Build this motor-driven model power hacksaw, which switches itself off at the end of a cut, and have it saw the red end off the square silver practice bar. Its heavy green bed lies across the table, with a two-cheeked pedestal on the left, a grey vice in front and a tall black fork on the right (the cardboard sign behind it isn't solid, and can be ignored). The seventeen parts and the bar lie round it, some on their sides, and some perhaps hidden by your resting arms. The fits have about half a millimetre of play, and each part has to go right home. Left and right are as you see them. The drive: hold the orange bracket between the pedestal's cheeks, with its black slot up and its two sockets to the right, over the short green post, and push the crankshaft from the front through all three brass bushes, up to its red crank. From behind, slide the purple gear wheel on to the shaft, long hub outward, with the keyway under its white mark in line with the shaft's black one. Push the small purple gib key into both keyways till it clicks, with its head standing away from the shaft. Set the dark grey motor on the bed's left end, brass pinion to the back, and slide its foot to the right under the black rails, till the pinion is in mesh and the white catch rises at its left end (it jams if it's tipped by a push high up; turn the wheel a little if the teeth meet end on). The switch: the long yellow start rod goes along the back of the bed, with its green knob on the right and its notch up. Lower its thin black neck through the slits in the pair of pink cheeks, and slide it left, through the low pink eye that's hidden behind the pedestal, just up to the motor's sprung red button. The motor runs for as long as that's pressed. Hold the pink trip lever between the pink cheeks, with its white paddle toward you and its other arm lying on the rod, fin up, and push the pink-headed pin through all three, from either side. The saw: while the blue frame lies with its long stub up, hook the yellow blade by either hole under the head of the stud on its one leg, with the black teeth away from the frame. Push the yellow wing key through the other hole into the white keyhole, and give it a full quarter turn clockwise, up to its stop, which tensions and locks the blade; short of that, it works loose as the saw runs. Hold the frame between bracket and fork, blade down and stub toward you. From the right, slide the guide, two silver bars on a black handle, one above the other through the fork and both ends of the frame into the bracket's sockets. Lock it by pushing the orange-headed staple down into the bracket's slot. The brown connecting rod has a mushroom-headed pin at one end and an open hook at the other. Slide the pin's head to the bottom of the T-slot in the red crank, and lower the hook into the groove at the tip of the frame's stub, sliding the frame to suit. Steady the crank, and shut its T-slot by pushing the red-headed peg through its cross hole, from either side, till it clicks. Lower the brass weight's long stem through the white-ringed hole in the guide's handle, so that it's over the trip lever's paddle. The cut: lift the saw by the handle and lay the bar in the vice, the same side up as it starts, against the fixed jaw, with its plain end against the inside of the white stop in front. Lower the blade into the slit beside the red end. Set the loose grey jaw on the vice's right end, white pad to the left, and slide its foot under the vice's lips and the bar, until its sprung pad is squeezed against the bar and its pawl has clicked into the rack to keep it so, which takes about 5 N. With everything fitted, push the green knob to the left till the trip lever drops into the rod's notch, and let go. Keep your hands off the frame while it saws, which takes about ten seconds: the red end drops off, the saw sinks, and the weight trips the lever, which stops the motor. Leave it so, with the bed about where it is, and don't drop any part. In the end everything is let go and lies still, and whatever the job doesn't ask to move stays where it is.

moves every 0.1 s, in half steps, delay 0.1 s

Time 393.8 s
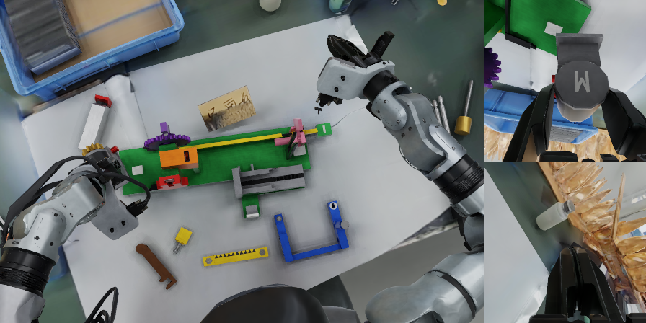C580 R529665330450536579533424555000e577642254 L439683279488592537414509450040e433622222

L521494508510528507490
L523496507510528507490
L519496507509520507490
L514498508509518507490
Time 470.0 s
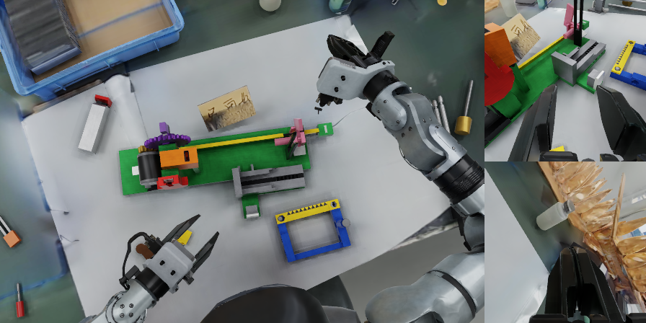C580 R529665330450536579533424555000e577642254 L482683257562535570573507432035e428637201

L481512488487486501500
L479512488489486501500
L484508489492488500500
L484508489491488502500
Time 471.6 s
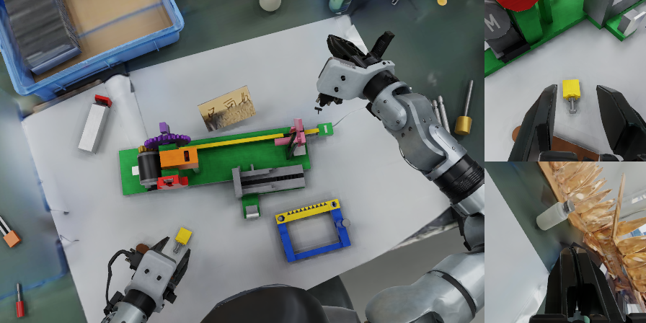C580 R529665330450536579533424555000e577642254 L469694249538560570587503450035e429631196

L497502495497494497500
L499502496497496497500
L499502496496496499500
L497502495496494499500
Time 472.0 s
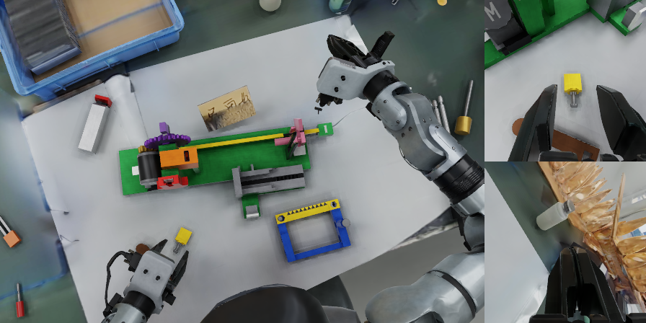C580 R529665330450536579533424555000e577642254 L468696248536562569588502452035e430631196

L499502496
L499500498
L499502496499496498500
L501500498
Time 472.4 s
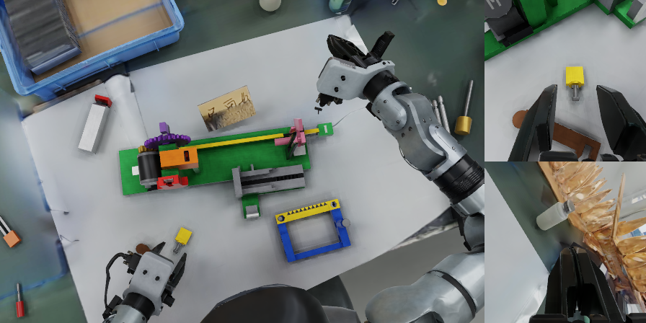C580 R529665330450536579533424555000e577642254 L467697247534564568589502454035e430631196

L501502496499496498500
L501502496497496497500
L499504496497496497500
L499502498497494497500
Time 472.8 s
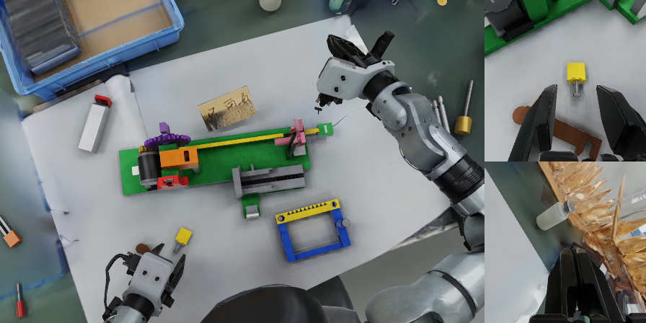C580 R529665330450536579533424555000e577642254 L466698246533566568589502455035e429631196

L499502498499494498500
hold
L504498499
L504496501
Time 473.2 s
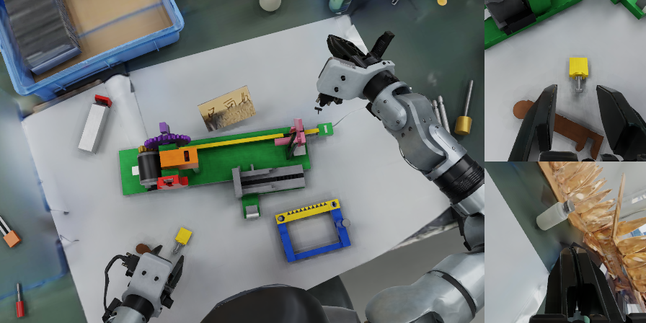C580 R529665330450536579533424555000e577642254 L465699246531567567590502457035e429632196

L504496499
L504496499
L504496501
L504496501
L504496501
L504494501
L506494502
L506494502
L506494502
L506494502
L506494502
L506494502
L506494502
L506494502
L506494502
L504496501
hold
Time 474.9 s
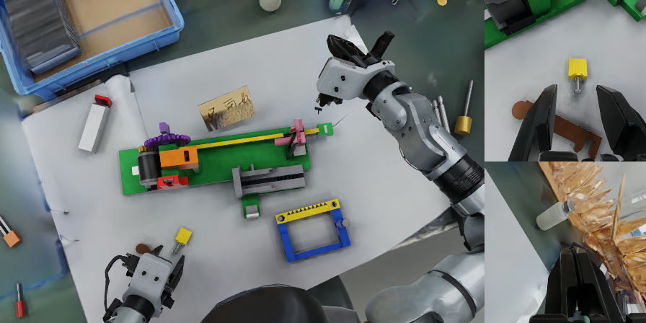C580 R529665330450536579533424555000e577642254 L466699246531566568590501457035e429632196

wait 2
L501502502
L501504504
L503506505
L500506506
L500506508502500501500
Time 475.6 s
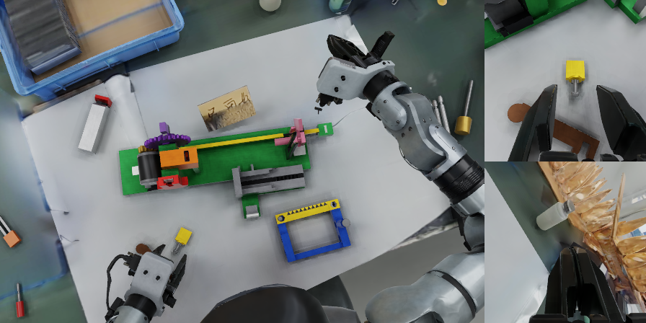C580 R529665330450536579533424555000e577642254 L467699246532566568590500457035e429633197

L498506508
L499506510
L499504510
L499506510
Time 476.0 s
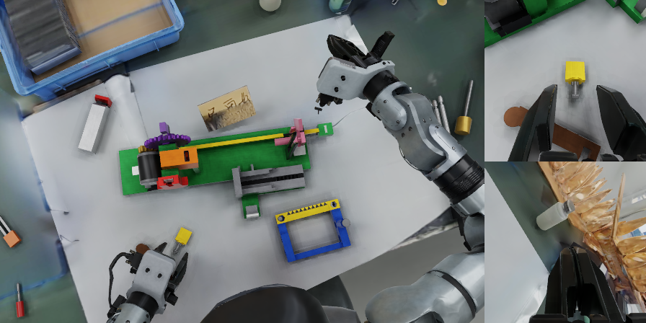C580 R529665330450536579533424555000e577642254 L467700247532566568590500457035e429634198

L499506510502500501500
L500504508
L498502508
L499502510
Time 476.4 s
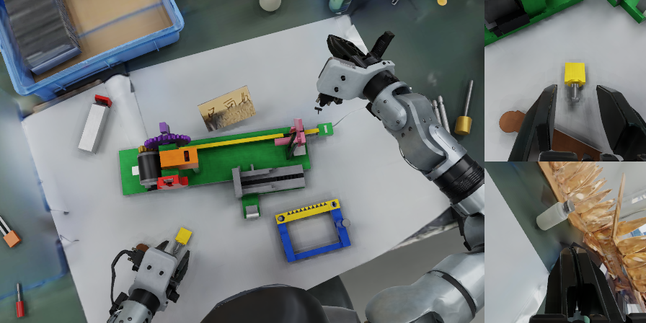C580 R529665330450536579533424555000e577642254 L468701248533566568590499457036e429636199

L501504511
L499504512
L499504510
L499504512
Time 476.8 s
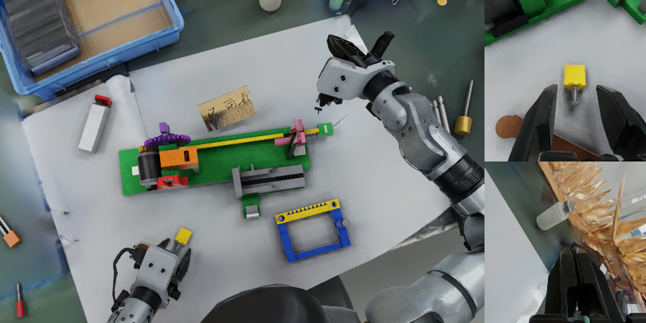C580 R529665330450536579533424555000e577642254 L468702249533565568590499457036e429637199

L499504510
L499504512
L499504510
L501504513
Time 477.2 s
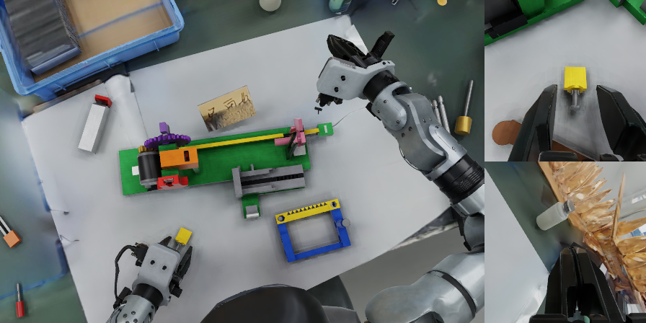C580 R529665330450536579533424555000e577642254 L469703250533565568590499457036e428638200

L499504512
L499504510
L497504510
L499504512
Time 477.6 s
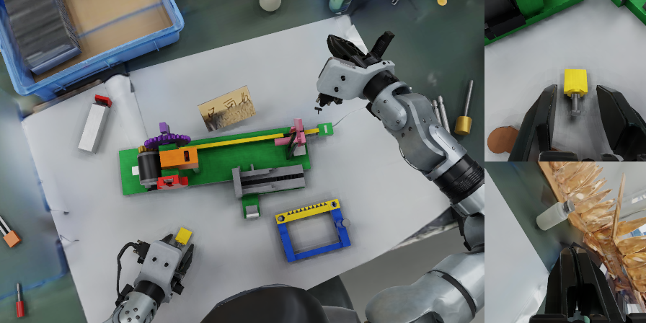C580 R529665330450536579533424555000e577642254 L469704251533565568590499457036e428640202

L499504512
L501504513
L499500510
L498498508
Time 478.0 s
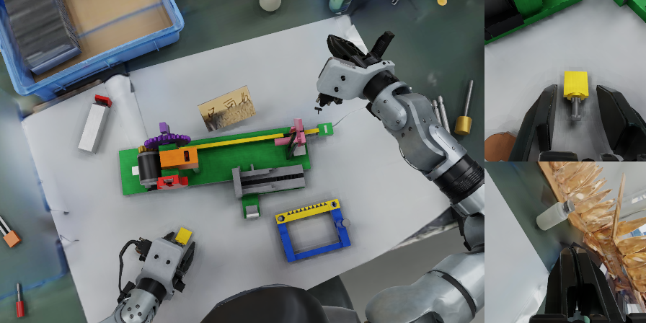C580 R529665330450536579533424555000e577642254 L470705251533566568590499457036e428641202

L496498507
L496498505
L496498507
L496498505
L496496505
L498496506
L498496506
L498496506
L498496506
L498496506
L498496506
L498496506
L498498506
hold
